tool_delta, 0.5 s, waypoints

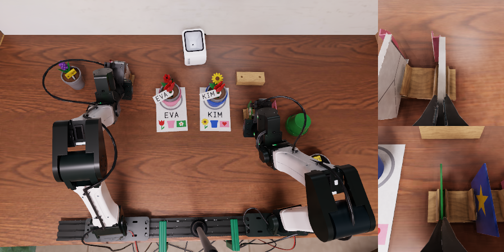R 253 867 336, -2 70 71, 100 1 3, 1. L -220 866 477, 8 64 76, 99 0 -10, 6. Camera 926, 3 94 33, 100 -3 0

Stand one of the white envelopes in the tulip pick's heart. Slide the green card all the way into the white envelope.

R546497461503514500499 L535498467500507502494
